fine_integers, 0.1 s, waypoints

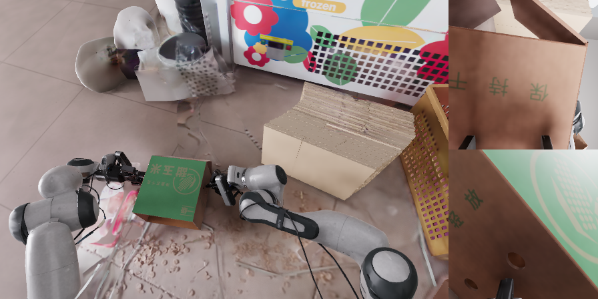R 533 -17 104, 9 82 -57, 69 36 63, 0. L 559 271 111, -12 -99 2, 13 1 99, 55. Camera 154 -207 1097, 49 12 -87, 6 -99 -10
53291,-1678,10450,-10119,-23519,-12850,11,55923,27110,11100,15527,103,-2011,5463

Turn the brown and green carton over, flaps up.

53746,-1083,10282,-10042,-23745,-12748,1,56353,26014,10647,15712,242,-1997,5500
